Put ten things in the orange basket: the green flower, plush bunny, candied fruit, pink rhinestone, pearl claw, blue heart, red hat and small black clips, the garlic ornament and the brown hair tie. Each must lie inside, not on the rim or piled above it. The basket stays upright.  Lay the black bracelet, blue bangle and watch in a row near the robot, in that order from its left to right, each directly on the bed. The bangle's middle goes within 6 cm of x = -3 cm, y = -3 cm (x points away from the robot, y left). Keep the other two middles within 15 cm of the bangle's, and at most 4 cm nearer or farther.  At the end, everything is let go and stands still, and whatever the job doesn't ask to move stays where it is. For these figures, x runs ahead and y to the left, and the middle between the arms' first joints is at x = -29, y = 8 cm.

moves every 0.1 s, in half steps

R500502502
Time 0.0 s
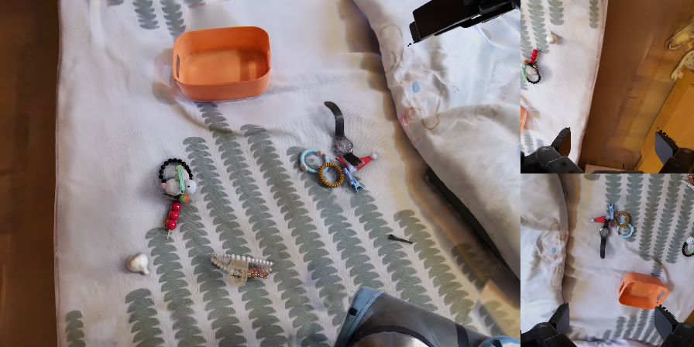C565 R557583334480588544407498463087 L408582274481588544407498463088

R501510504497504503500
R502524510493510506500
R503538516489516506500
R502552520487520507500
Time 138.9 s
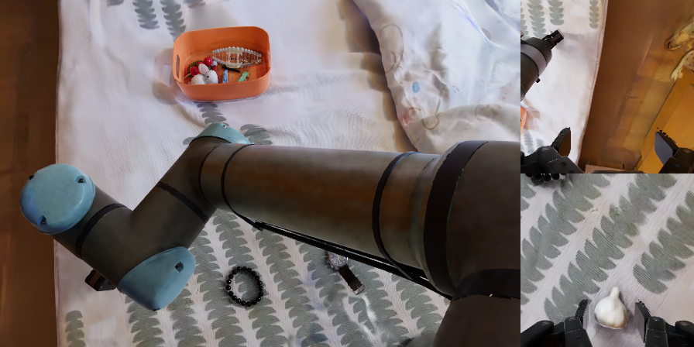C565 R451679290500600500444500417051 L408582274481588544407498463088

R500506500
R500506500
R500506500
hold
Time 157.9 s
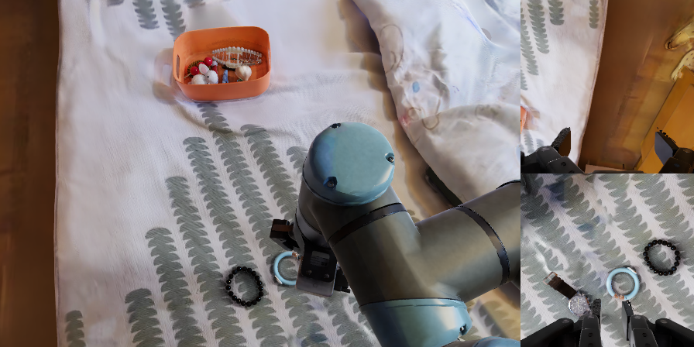C565 R525653287500600500403500523024 L408582274481588544407498463088

R498456502
R498480502
hold
hold
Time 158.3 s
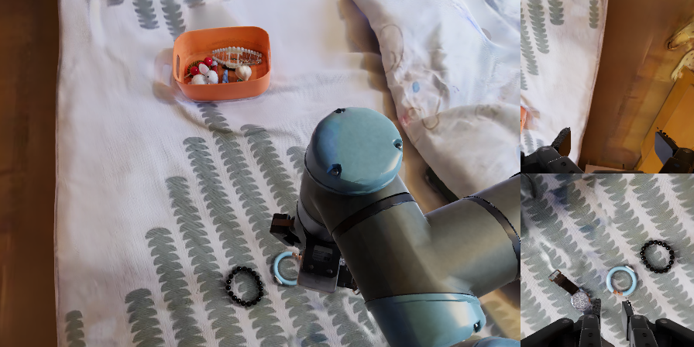C565 R525649287500600500403500523024 L408582274481588544407498463088

hold
hold
hold
hold
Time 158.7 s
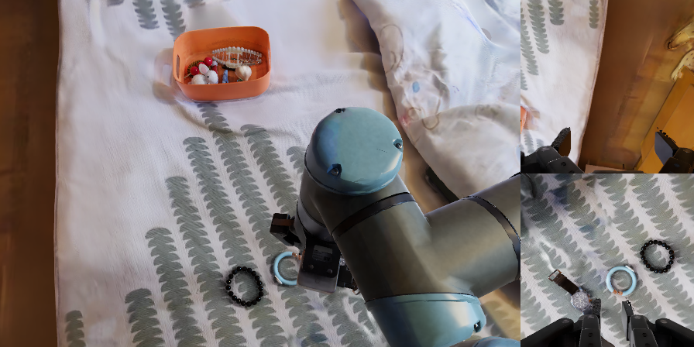C565 R525649288500600500403500523024 L408582274481588544407498463088

hold
hold
hold
hold
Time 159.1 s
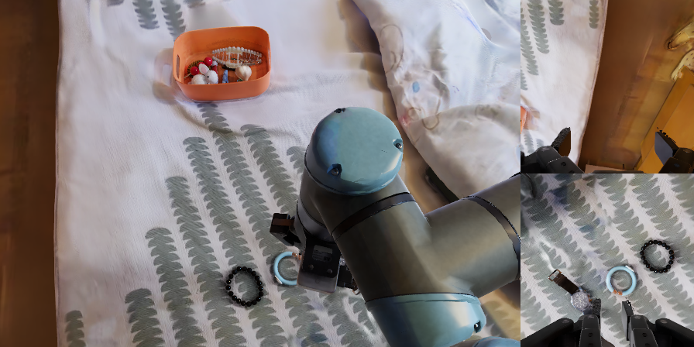C565 R525649288500600500403500523024 L408582274481588544407498463088

hold
hold
hold
hold
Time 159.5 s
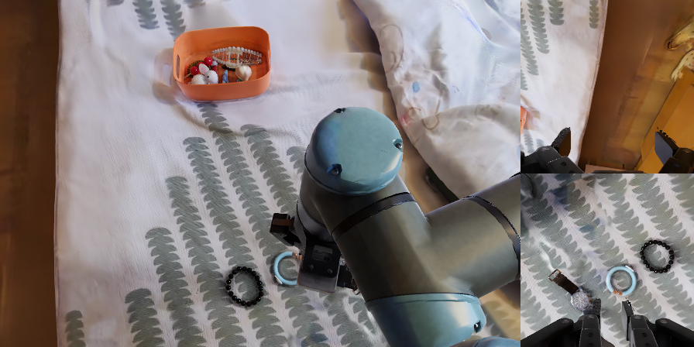C565 R525649288500600500403500523024 L408582274481588544407498463088

done
